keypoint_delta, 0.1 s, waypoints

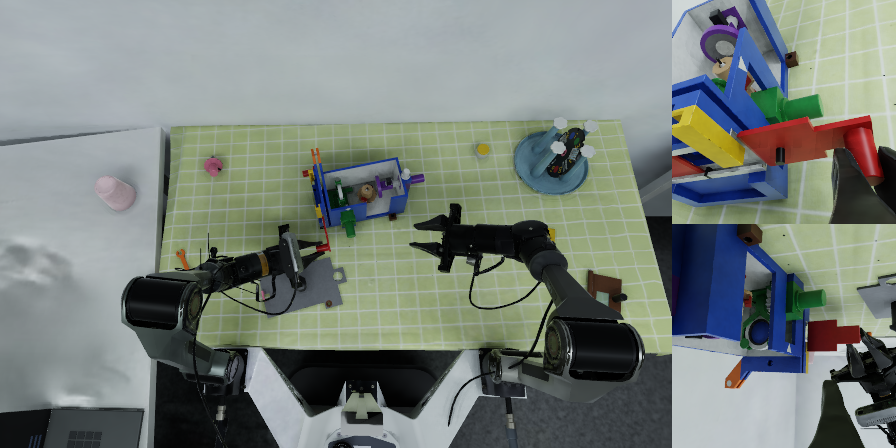R 127 851 266, -83 51 23, -24 3 -97, 33. L -96 923 263, 81 47 35, 19 36 -91, 16. Camera 999, -5 94 33, 100 6 0

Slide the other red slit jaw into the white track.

R500500500501500505498500496 L498499501495495514501506487
